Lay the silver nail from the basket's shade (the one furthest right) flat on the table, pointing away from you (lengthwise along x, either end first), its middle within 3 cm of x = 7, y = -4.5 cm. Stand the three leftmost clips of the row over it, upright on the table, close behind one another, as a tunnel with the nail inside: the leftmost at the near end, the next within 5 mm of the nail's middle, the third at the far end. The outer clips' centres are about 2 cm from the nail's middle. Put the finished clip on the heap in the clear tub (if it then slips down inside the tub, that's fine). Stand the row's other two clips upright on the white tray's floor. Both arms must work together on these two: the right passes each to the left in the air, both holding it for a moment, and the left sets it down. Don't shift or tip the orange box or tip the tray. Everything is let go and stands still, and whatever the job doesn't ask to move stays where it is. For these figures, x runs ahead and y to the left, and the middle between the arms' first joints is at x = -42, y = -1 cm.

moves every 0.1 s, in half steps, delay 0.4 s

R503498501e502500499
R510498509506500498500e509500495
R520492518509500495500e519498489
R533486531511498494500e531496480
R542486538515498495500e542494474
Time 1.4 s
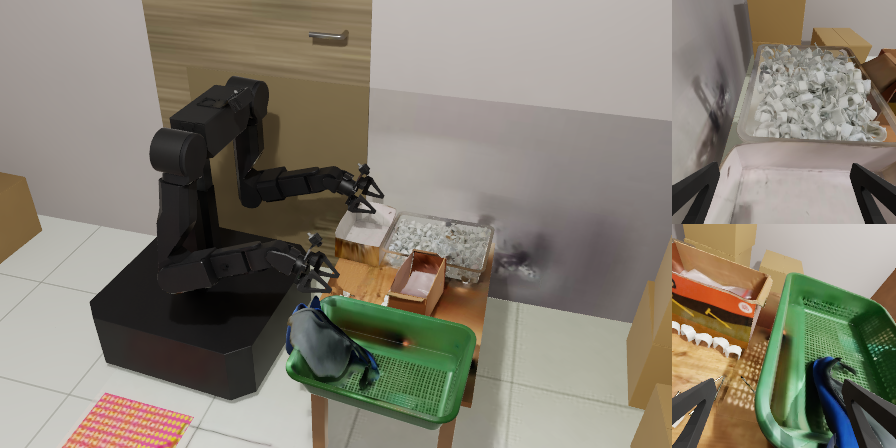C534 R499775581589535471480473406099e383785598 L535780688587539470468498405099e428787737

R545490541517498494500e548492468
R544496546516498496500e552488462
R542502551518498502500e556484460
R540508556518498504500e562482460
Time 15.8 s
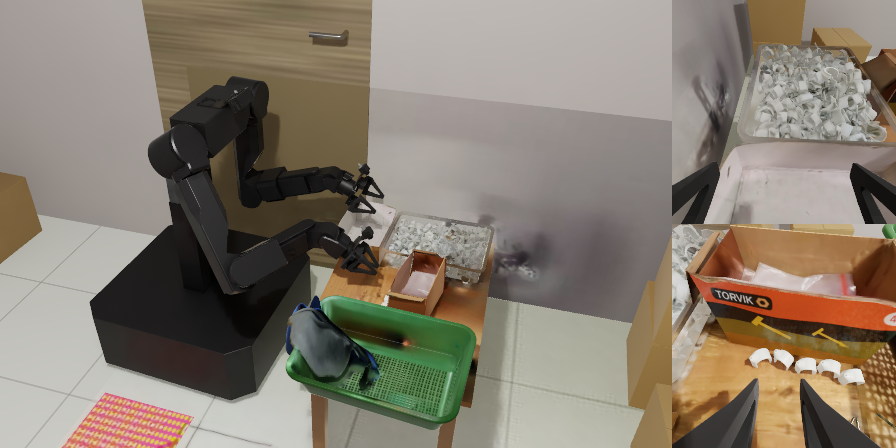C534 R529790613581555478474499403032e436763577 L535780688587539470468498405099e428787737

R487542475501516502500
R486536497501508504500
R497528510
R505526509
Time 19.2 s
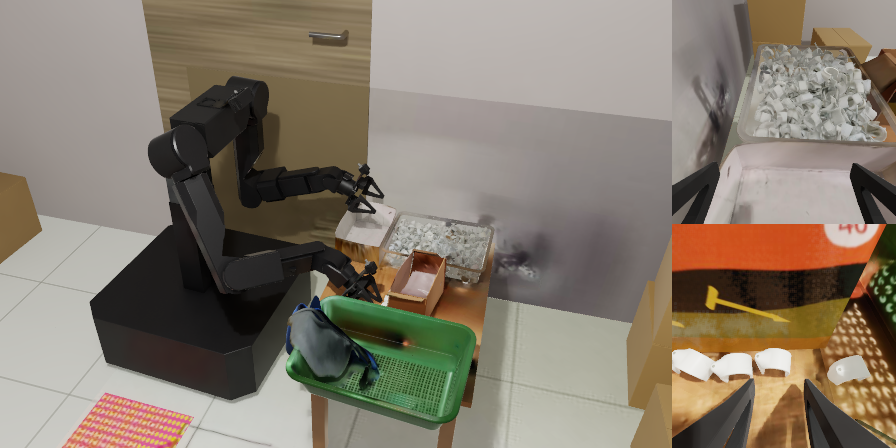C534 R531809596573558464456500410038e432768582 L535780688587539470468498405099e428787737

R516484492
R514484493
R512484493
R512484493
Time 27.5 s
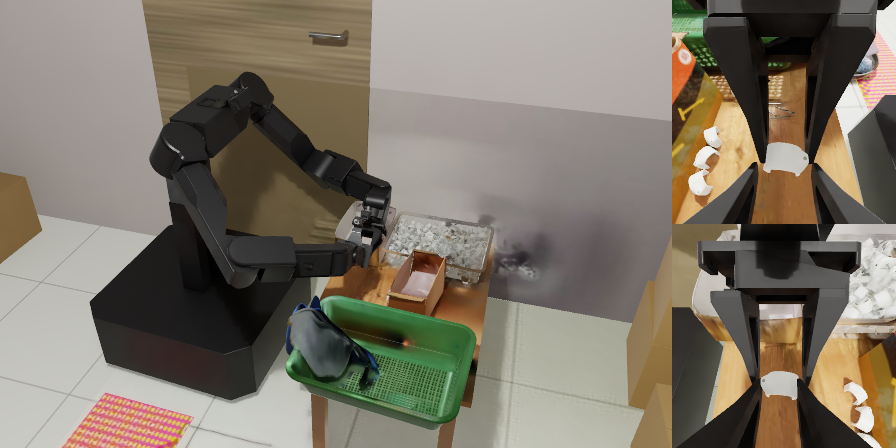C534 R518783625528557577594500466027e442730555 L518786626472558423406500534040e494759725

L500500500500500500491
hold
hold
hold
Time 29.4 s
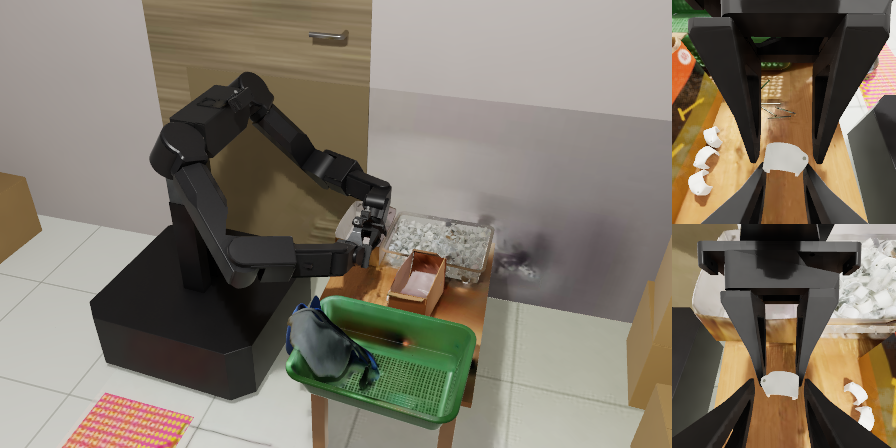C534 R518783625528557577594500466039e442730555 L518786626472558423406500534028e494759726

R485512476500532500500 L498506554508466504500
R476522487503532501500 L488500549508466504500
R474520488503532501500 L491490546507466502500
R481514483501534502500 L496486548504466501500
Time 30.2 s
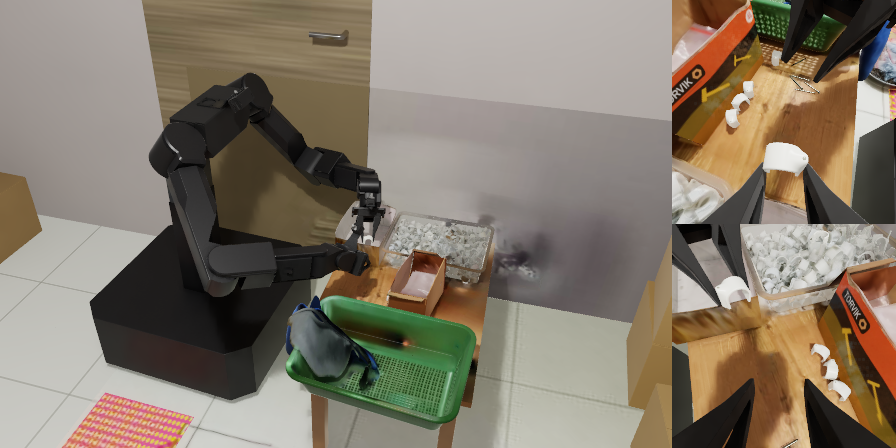C534 R520783614554560559576496435039e430734549 L524782640499564423400496498028e485765741

R481516483498532501500 L505504571509464501500
R485514482500534500500 L506506574510464503500
R483516489503534501500 L505506573510464503500
R485518495500532500500 L508506574510462503500
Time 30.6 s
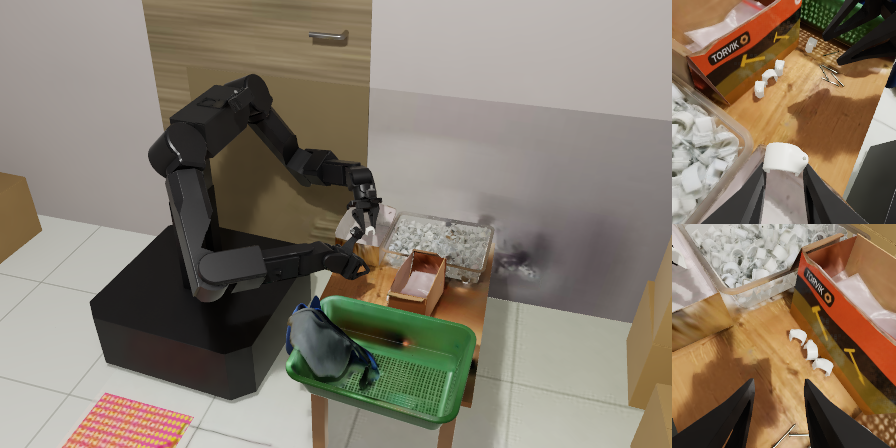C534 R520786610569560542555495417039e424739549 L525781650518569430404495471028e476769747

R489516504502530499500 L505506573510464503500
R489516504503532501500 L507514572510464503500
R489518498503534501500 L508520569510464503500
R490516502502528499500 L506548547506476504500e476502522
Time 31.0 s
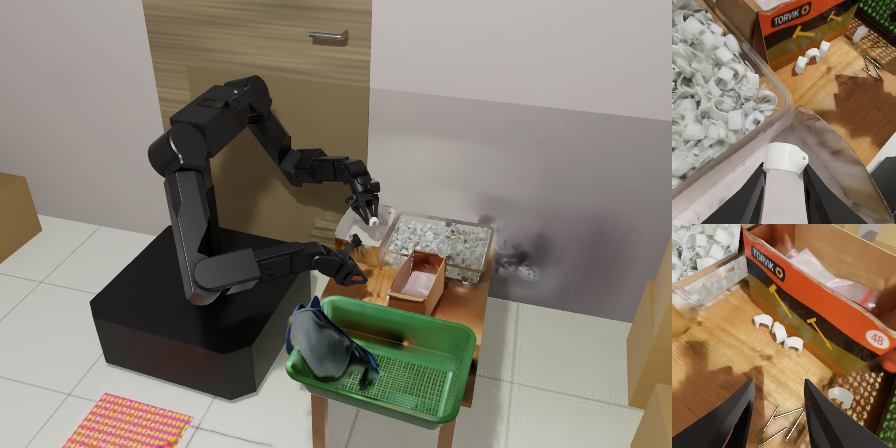C534 R520788603578560519530491405039e420745551 L528781663535574442416497446028e468772751

R491516503502522499500 L506570521503488503500e481500518
R490516502503520501500 L503588520507494506500
R490522495501526504500 L503600520507494508500
R490524491501532502500 L502600512507498508500
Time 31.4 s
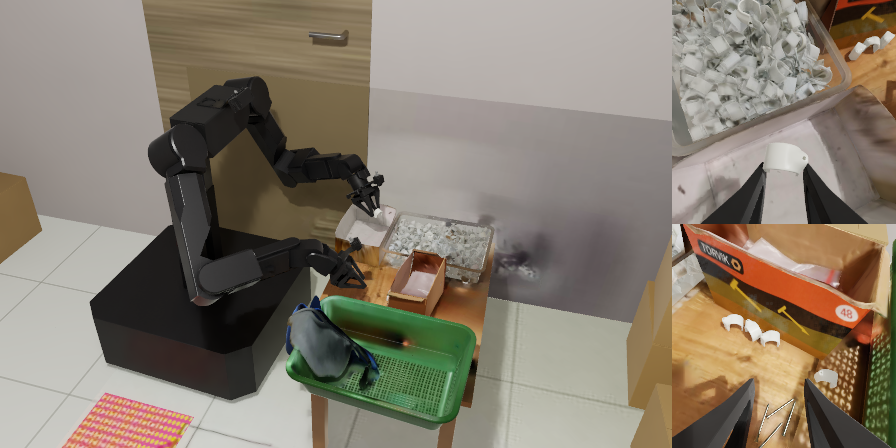C534 R520790599581559497504489401039e421751556 L532782676548576456433500426028e462774754

R491526499503520501500 L497574510507500508500
R488530496501522504500 L494564507505498507500
R486530480499534504500 L495562504
R491532488499534504500 L489566504503500508500
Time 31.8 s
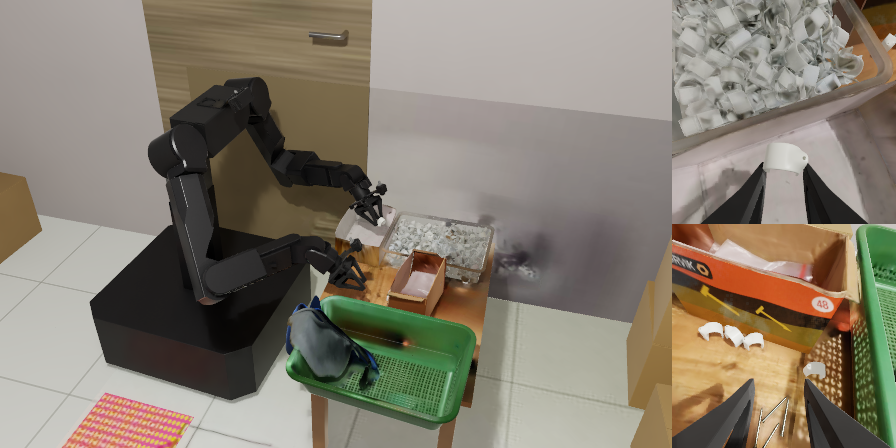C534 R520790597580557481485488402039e424756561 L535794678551576459437500423028e460775755

R492534490499534504500 L488560507505500507500
R491534486499534504500 L490546508504500505500
R494528483497532503500 L489540506504500505500
R498528484497526503500 L487530505502500506500
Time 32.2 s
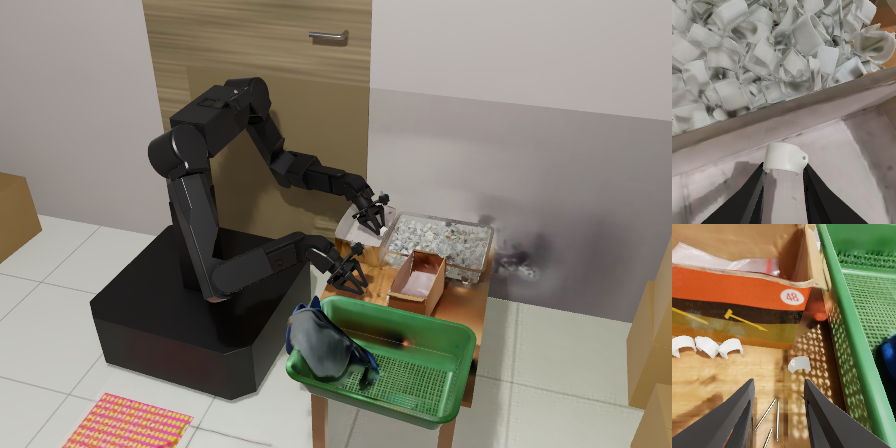C534 R520792593574556464464489407039e427760567 L537802678551576459437500422028e459775754

R504528482499524503500 L487524505502500506500
R510524479498516501500 L487520505
R513518483500508500500e492520524 L487520505
R504520482503506501500e485520518 L487520505
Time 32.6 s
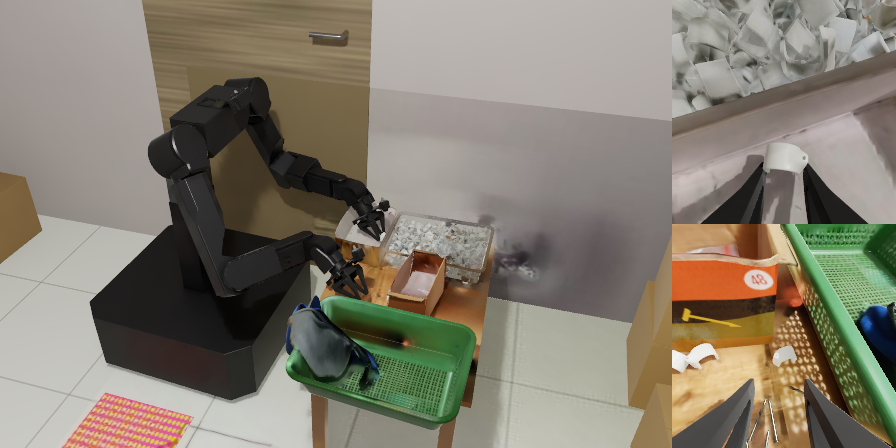C534 R519797591563557447443487419039e433763575 L537807678550577460437500422028e459776754

R493530486503506503500 L487520505
R487538494503504508500 L489516504
R490534495502502506500 L494508502
R496530495 L498504501
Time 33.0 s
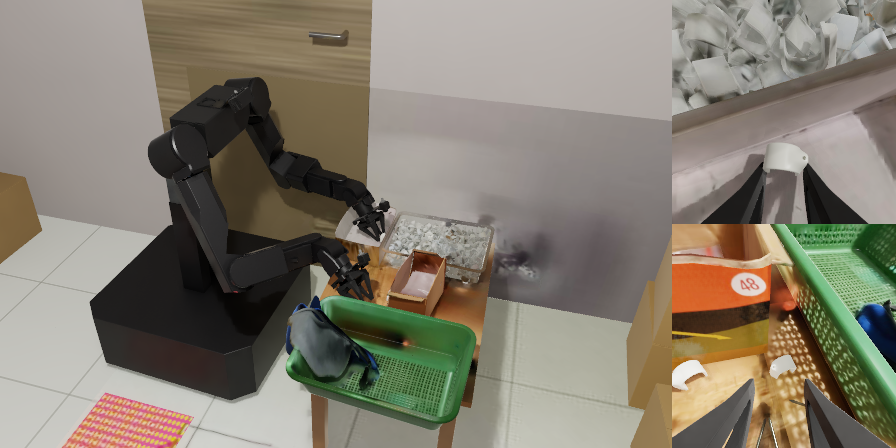C534 R523798587560554441437487424039e435765580 L537808678550577460437500422028e459776753

R492530495504504505500
R487526498504504505500
R486520503e484514510
R485520501e484514508
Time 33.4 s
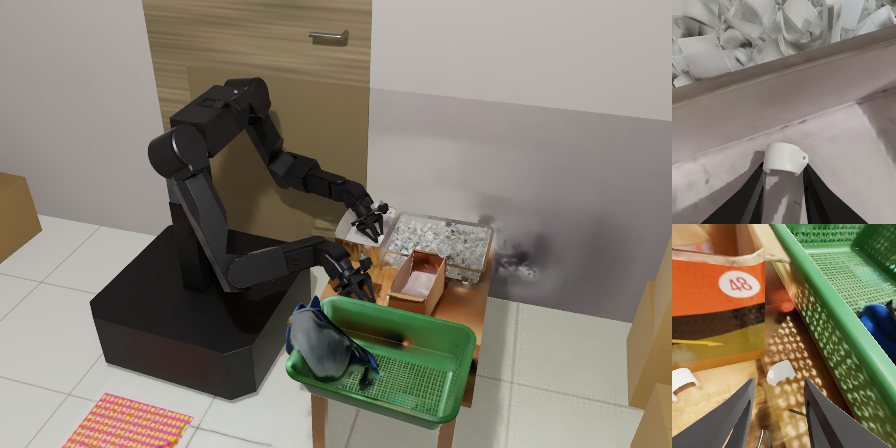C534 R524800586560554440436486424039e435767582 L536810678549578460437500422028e458776754

R484522502504502505500
R485520501
R491512499
R493508498
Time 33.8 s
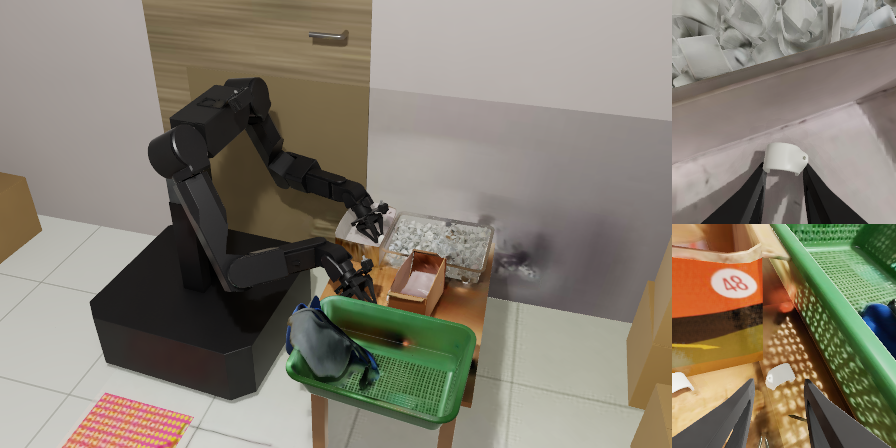C534 R524801585559554440436486425039e434768583 L536810678549578460437500422028e458776754

R495506498
hold
hold
hold
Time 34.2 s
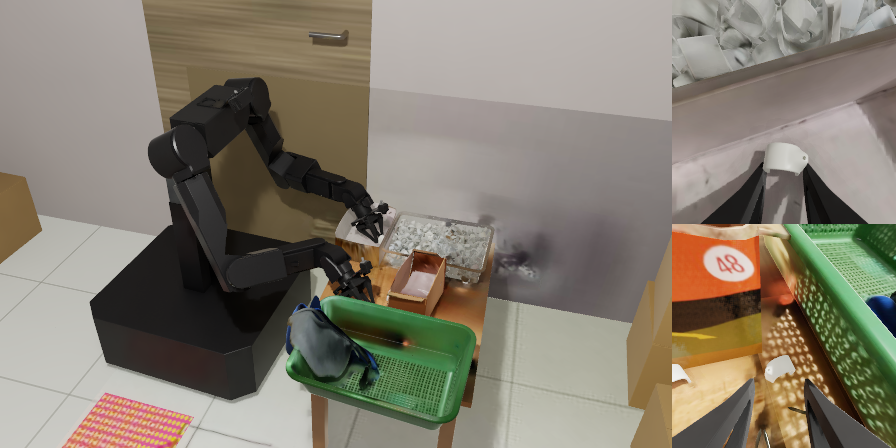C534 R523803586558556440436486425039e434768583 L536810678549578460437500422028e458776754

R504506492 L500500500
R510512488
R512516487 L500498500500500500518
R512512493 L500498500500500500518
R511508502 L501498502500500500512
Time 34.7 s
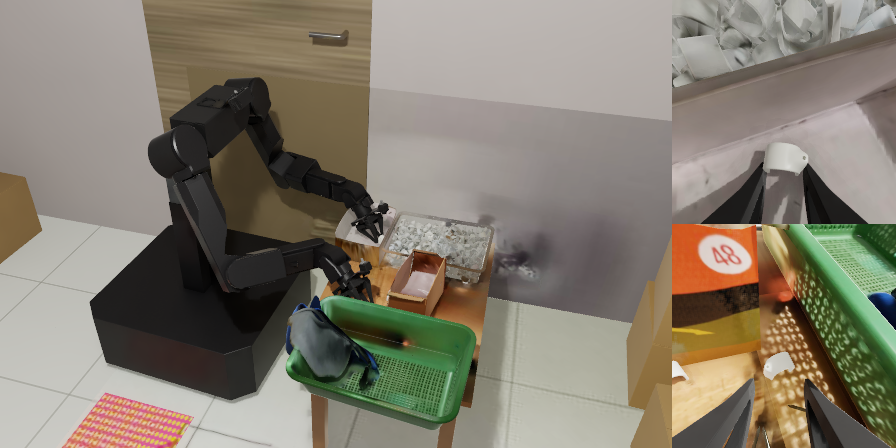C534 R523804586558556441436486425039e433769584 L536810678549578460437500422028e458776754

R511504500 L502498506
R513504500 L502498506
R513502500 L501498504
R515500499
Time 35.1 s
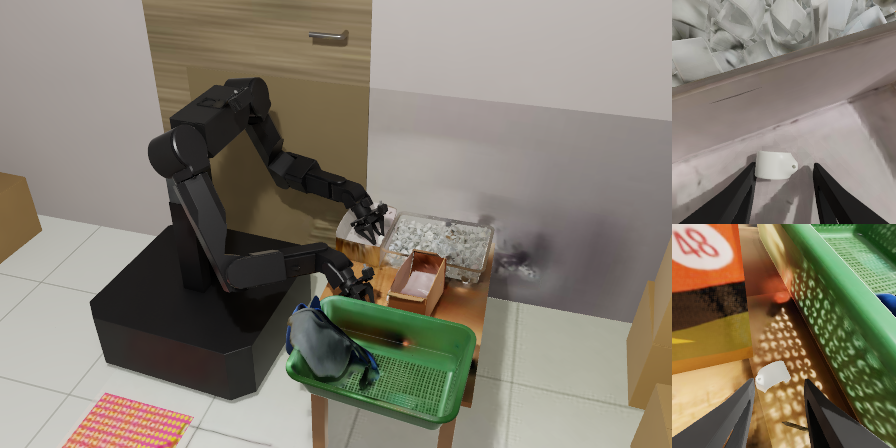C534 R524807582557556440435485425039e433769584 L535810677548578459436500423043e458776754

R517500500
R513496502
R510494505
R510492505
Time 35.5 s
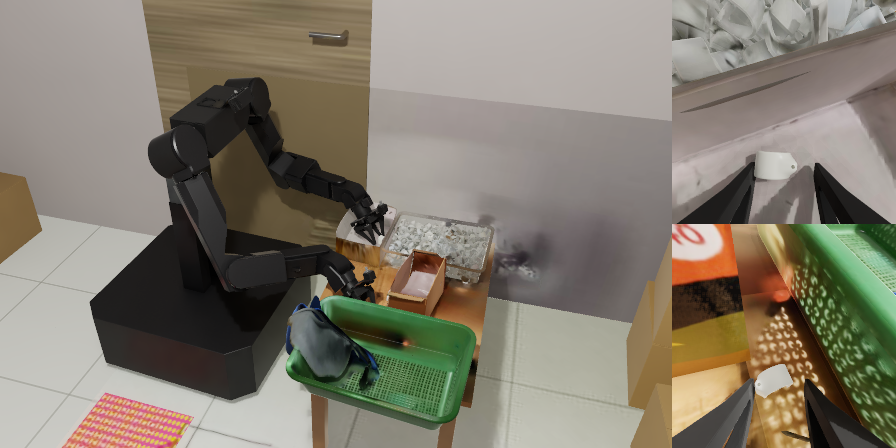C534 R525808581557556440436485425039e433769585 L535810677548578459436500423044e458776753

R510492505
R510492505
R510492505
R510494505
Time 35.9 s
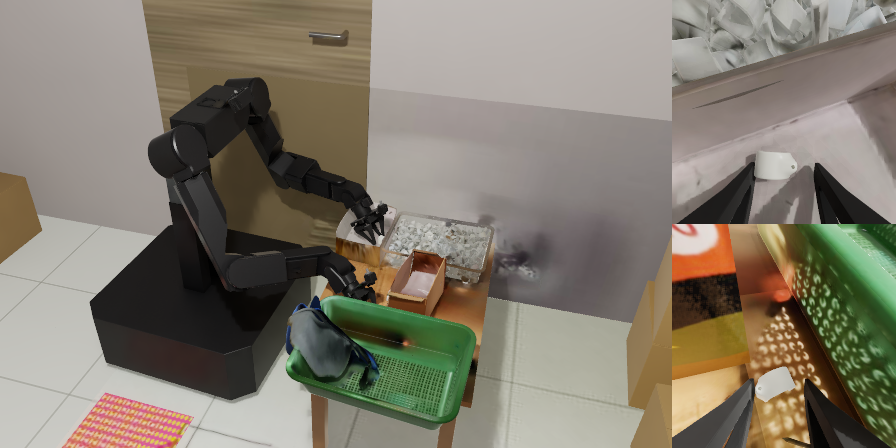C534 R526809581557556440435485425039e434769585 L535810677548578459436500423044e458776753

R508492504
R504494501
R504494499
R504494499
R502496499
hold
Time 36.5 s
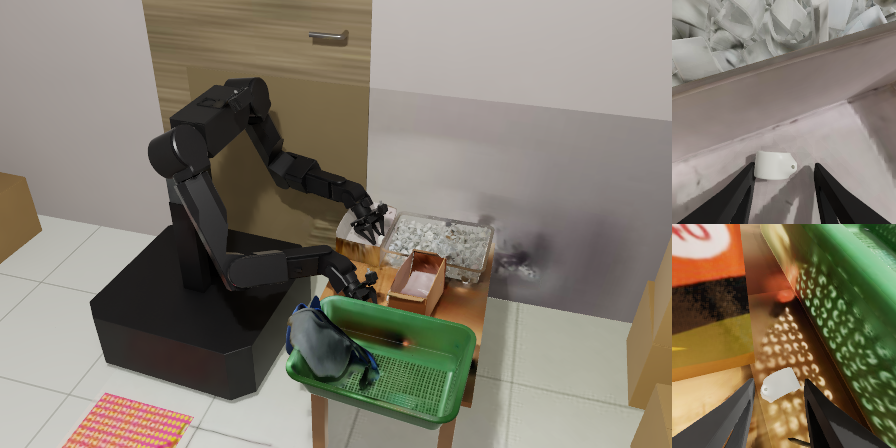C534 R527809581557557440436485425039e434769586 L535810677548578459436500423044e458776753

hold
hold
R500500500500500500484
R500500500500500500484
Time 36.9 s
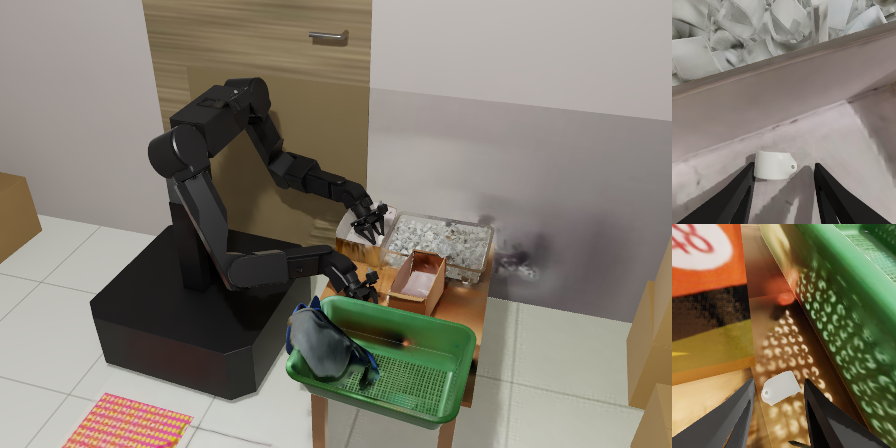C534 R527809581557557440436486425039e435769585 L535810677548578459436500423044e458776754

R500500500500500500492
R500500500500500500494
R500500500500500500494
R500500500500500500494
R493488505500500500504
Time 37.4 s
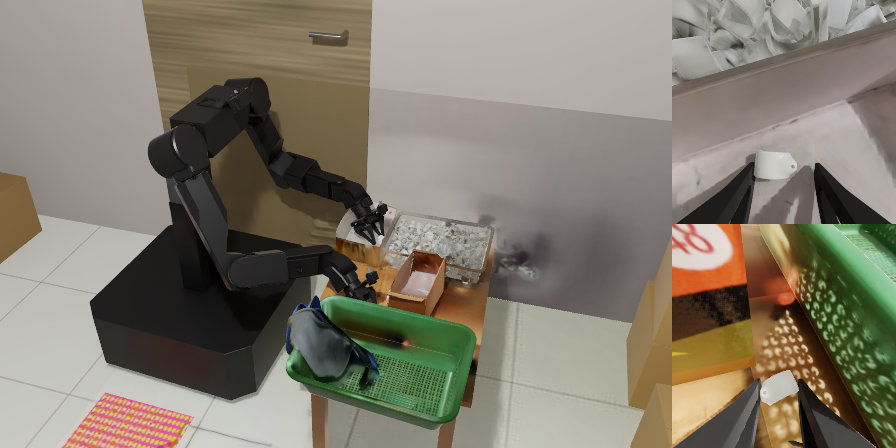C534 R527809581557557440436486425029e435769585 L535810678548578459436500423044e458776754

R488476509
R485460529499494496500
R480452539497490497500
R485468557497482497500
R495486568497476497500
R492500567497478499500
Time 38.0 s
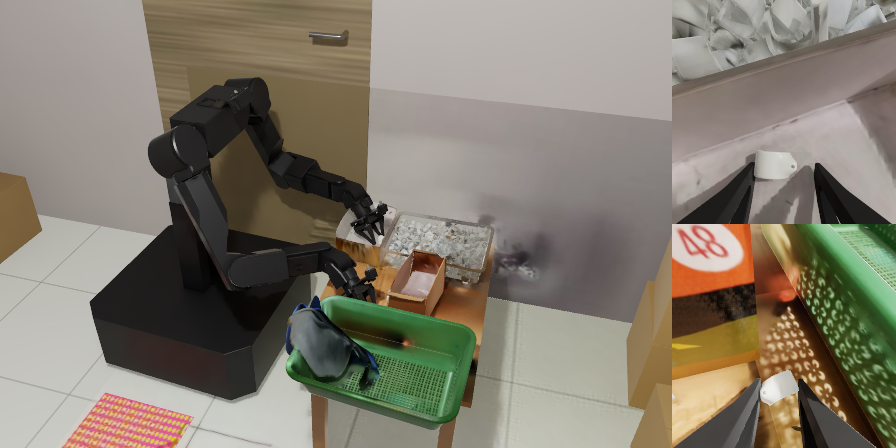C534 R525806584556558441435487425029e435769585 L535810678548578459436500423044e458776754

R487508571498480501500
R483514570501482502500
R484518568503484503500
R487516558503486503500
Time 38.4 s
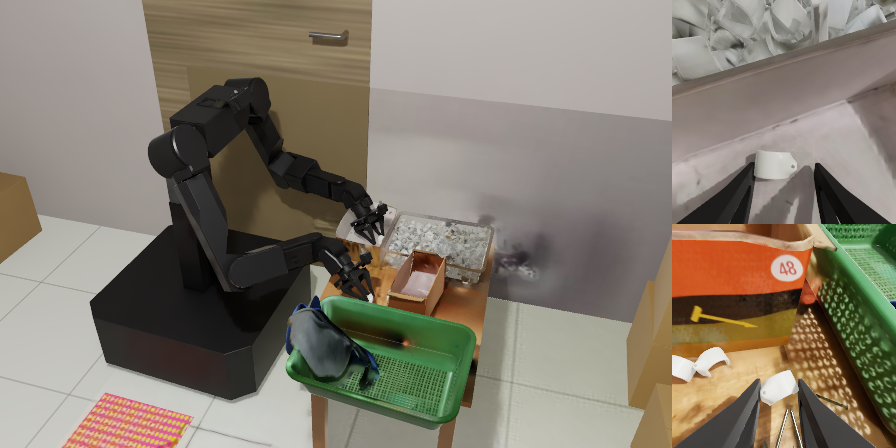C534 R524800595564556447443487419029e435768584 L535810678548578459436500423044e458776754

R488516549501488502500
R487518541501490502500
R485518535501492502500
R487520524
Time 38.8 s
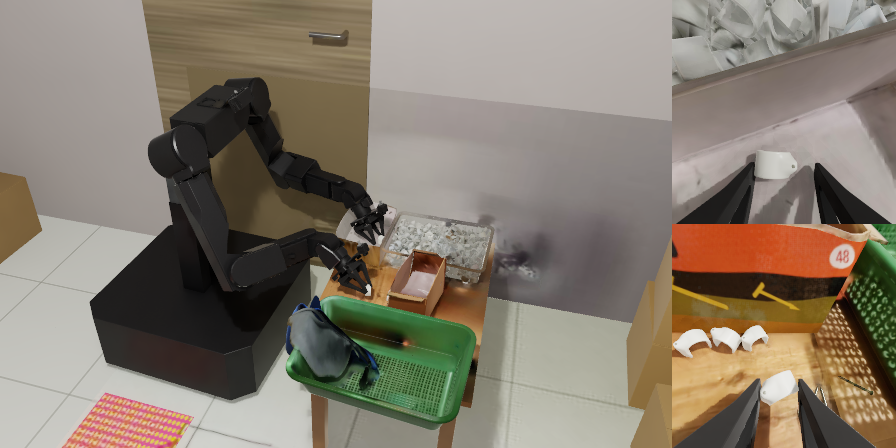C534 R523801605569556454452486413029e434769586 L535810678548578459436500423044e458776754

R490524519
R489530517
R487530511502498506500
R487532505
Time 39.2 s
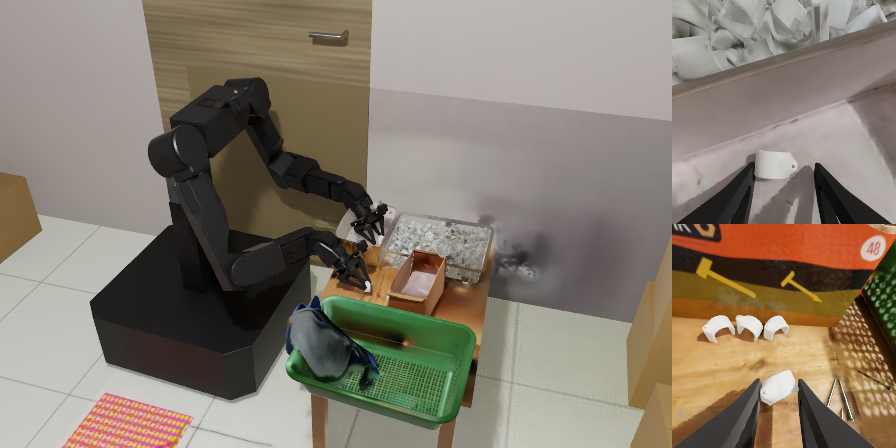C534 R523802610571555457457486411029e434770587 L535810678548578459436500423044e458776754

R489530500
R487530498
R488524502
R489518506
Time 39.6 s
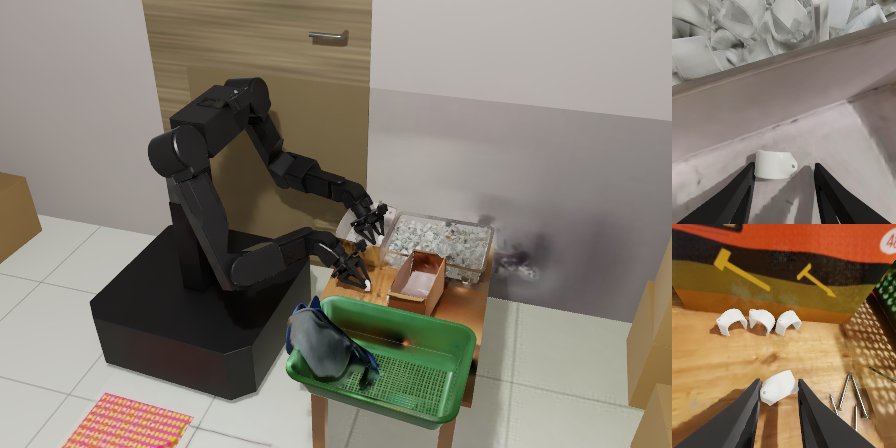C534 R523804613573555459459486410029e434771589 L535810678548578459436500423044e458776754

R489516506
R489516504
R489516504
R492512503
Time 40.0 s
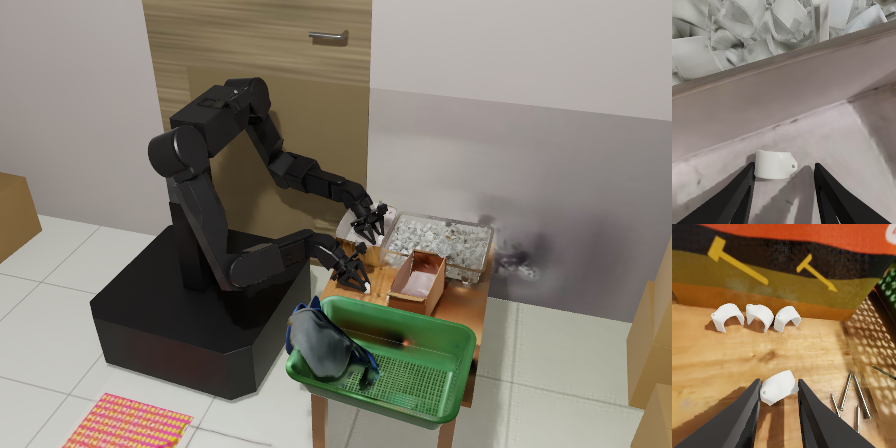C534 R523806613572555459459486410029e433772589 L535810678548578459436500423044e458776754

R496506501
hold
hold
hold
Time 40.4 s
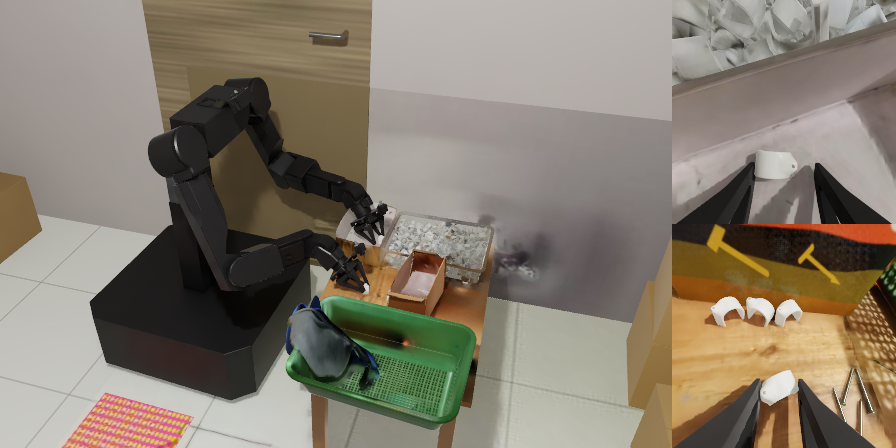C534 R522807613572556459459486410029e432772590 L535810678548578459436500423044e458776754

hold
R500500500500500500518
R500500500500500500518
R500500500500500500512
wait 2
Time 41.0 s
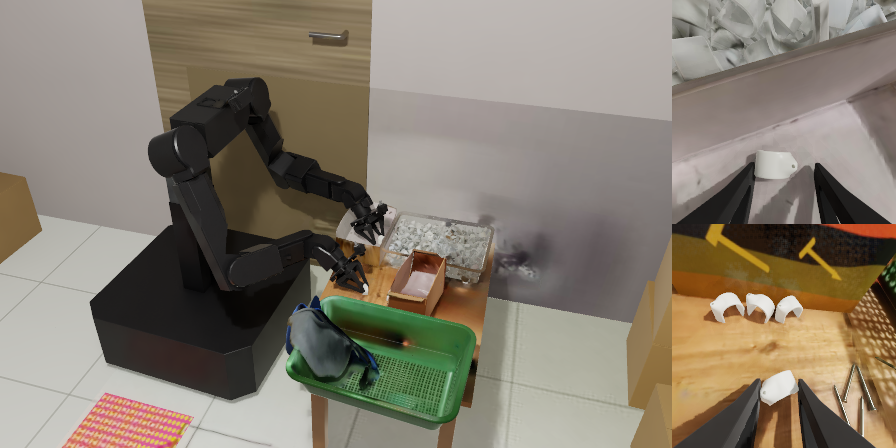C534 R522808613572557459459486410031e432772590 L535810678548578459436500423045e458776754

hold
R500500500502496499500
R499498498502492499500
R495498493504488499500
R494494489506482498500
R491492480506478498500
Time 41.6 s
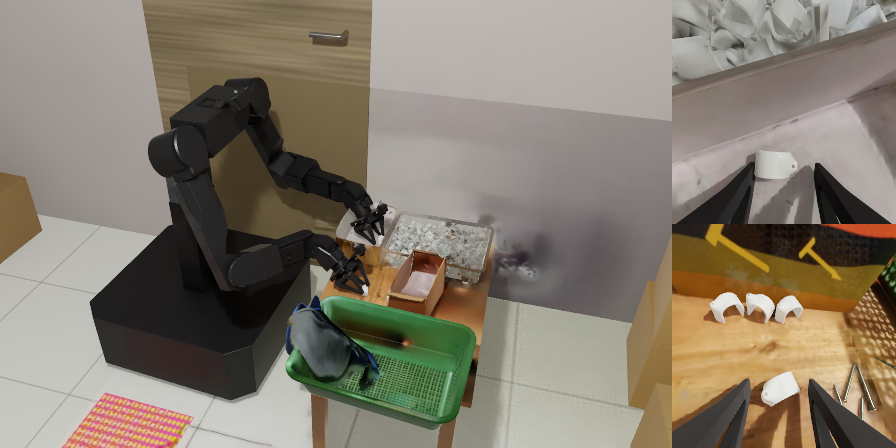C534 R522808613572556459460486410045e432773590 L535810678548578459436500423045e458776754

R491490482507474495500
R494488483507474495500
R495492485508474497500
R499492485507478495500
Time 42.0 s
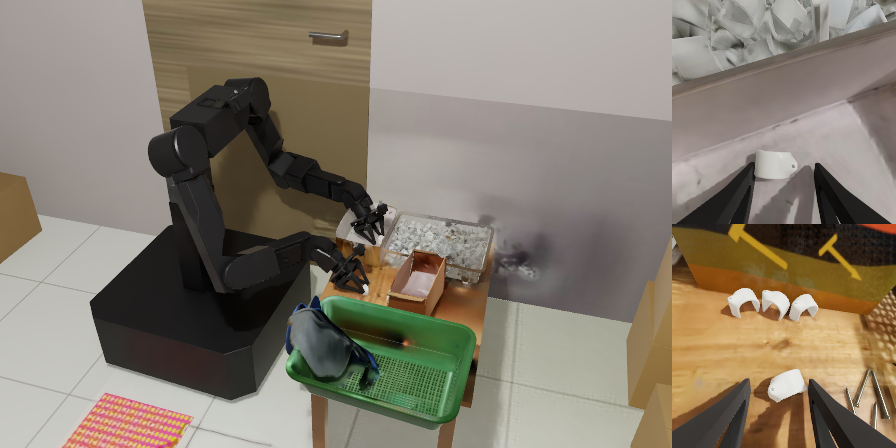C534 R522809615576558470470490405045e429772586 L535810678548578459436500423045e458776754

R502492482503482497500
R501494485504486499500
R505492483503488497500
R506490483501492496500
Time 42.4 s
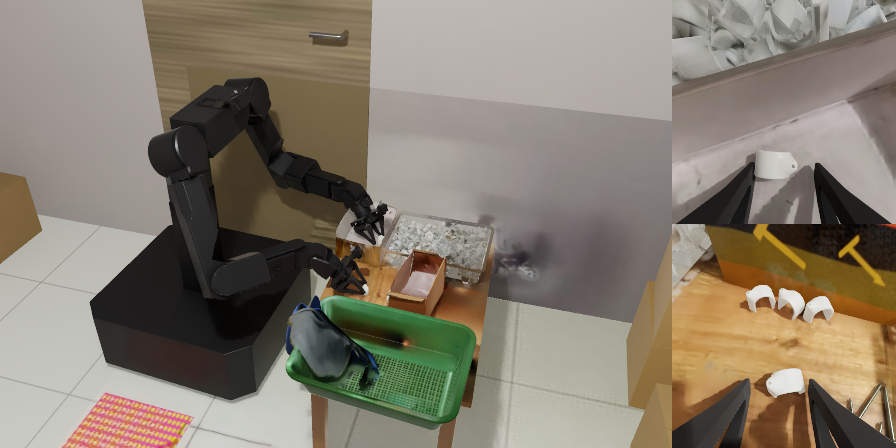C534 R521809615581558489489497401045e423770577 L535810678548578459436500423045e458776754

R505490479
R506490483
R506490483
R506490483
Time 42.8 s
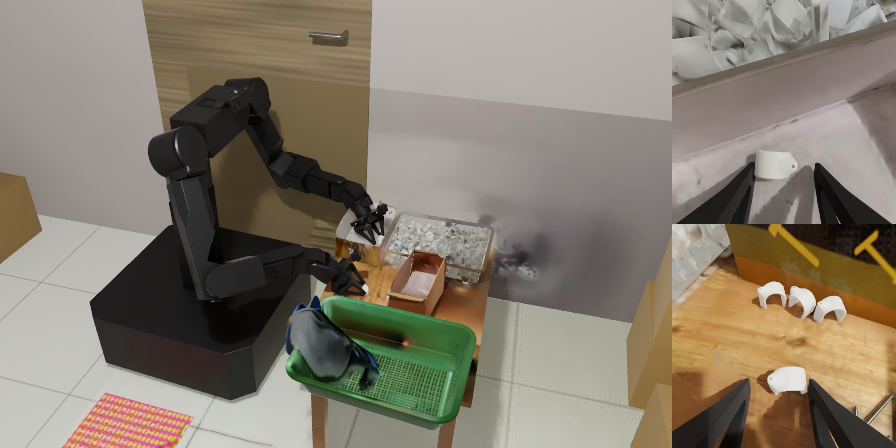C534 R521809615582558501500501400045e421768573 L535810678548578459436500423045e458776754

R506490483
R507490485
R505490492
R503496497
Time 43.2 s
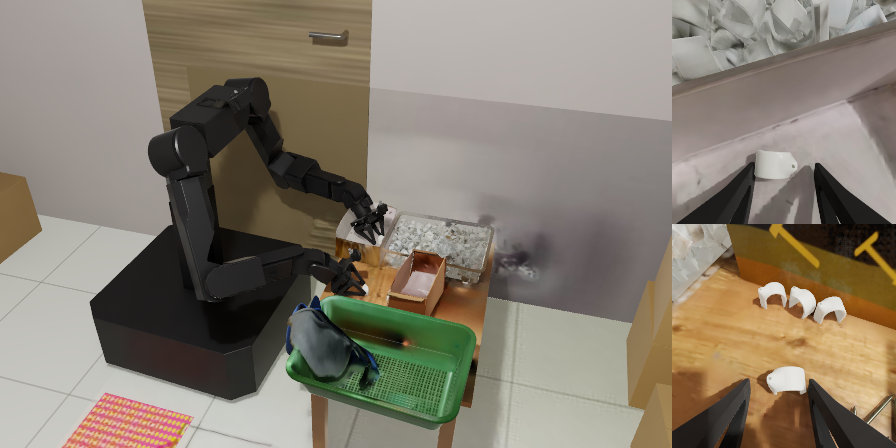C534 R521809615582558501501501400045e420768573 L535810678548578459436500423045e458776754

hold
hold
R501498497500498500477
R500498500500498500477
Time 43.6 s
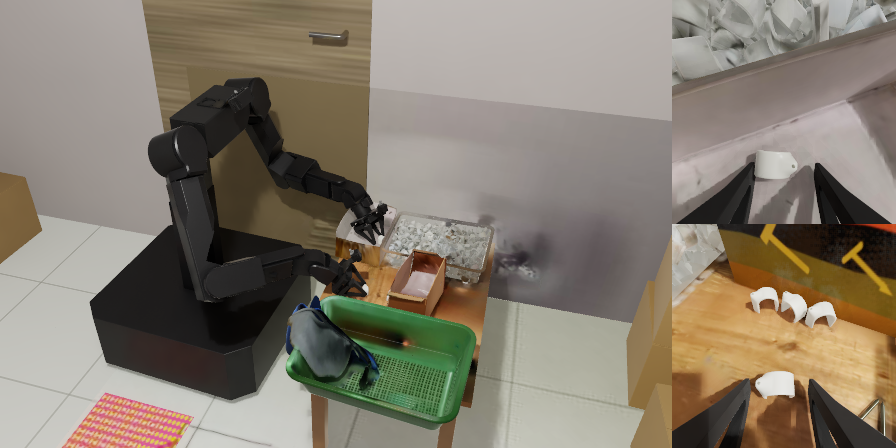C534 R521808613582557500501500400045e421767572 L535810678548578459436500423045e458776754

R501498497500500500488
hold
hold
hold
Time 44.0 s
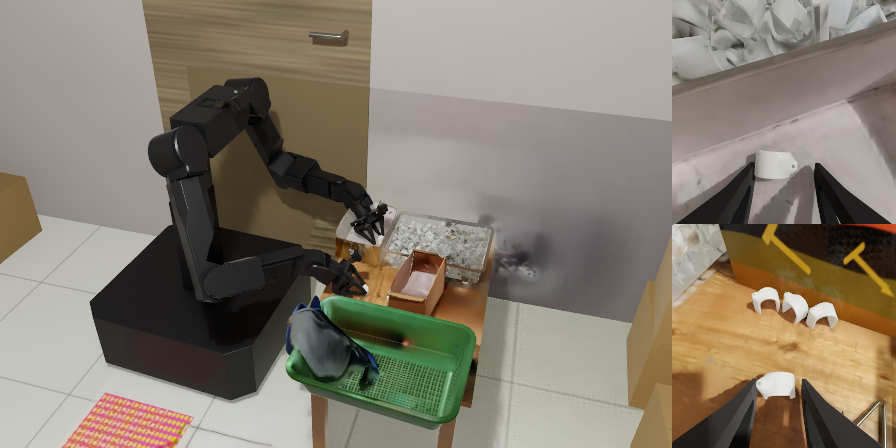C534 R521808613582557501501500400031e421767571 L535810678548578459436500423045e458776754

R494488502500500500506 L503486501
R488476502 L503472503
R476454504 L508446504
R470440505 L512422504
R475448513501486496500 L514406497497500492500
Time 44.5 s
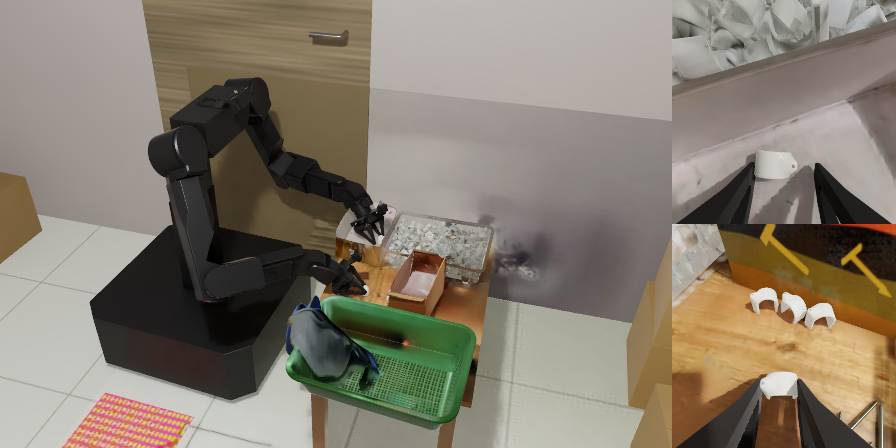C534 R521808613582557501501500400027e420766571 L535810678548578460436500423045e458776754

R485462518501476497500 L515398488497500491500
R491472510500478500500 L513398484495502491500
R498474507499474498500 L506410470493516492496
R499480515500466500500 L501418457490528491500
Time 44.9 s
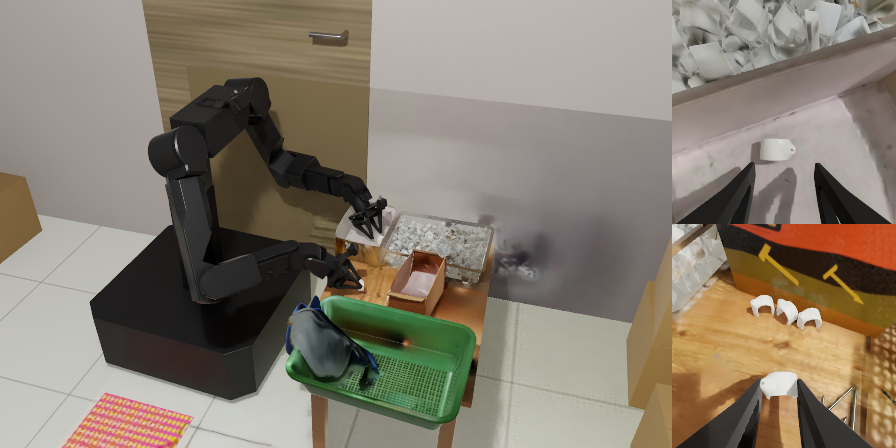C534 R517801612582558501502500400027e418764567 L533803679545581461436499423045e459775755

R499490503497480499500 L505446473495518491500
R502492499497480499500 L502472470495520491500
R497498514499468503500 L490490455492532495500
R503492501496468501500 L492492450492536496500
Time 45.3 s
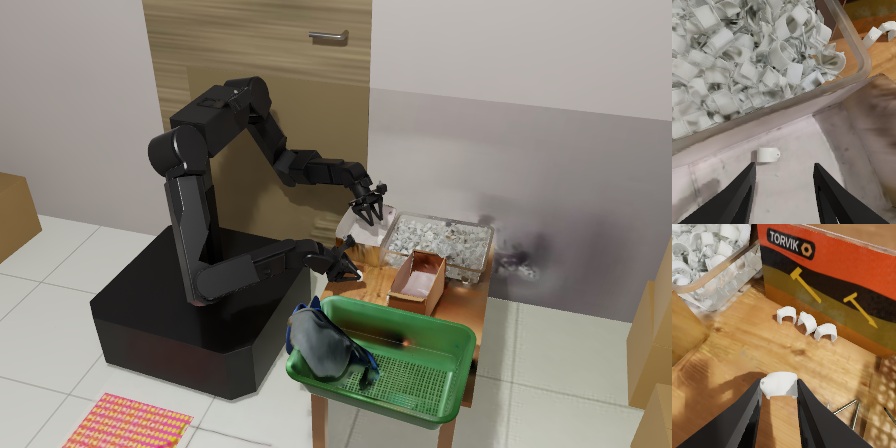C534 R516795616580557518521501402027e417759561 L533788675543579455431497428042e463774754

R506492493496468501500 L501492455494534496500
R504496499496466501500 L500494453492534496500
R504498499496468501500 L496496455492534496500
R504498499497468503500 L497500456494534496500
